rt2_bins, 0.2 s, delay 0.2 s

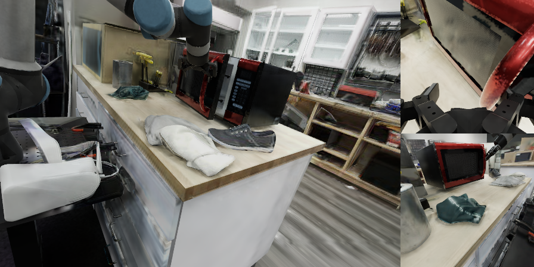R 621 -30 185, 53 52 -67, 70 -72 0, 85. Camera 130 -659 267, 62 69 -37, 78 -60 19

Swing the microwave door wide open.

0 120 132 128 128 128 123 0
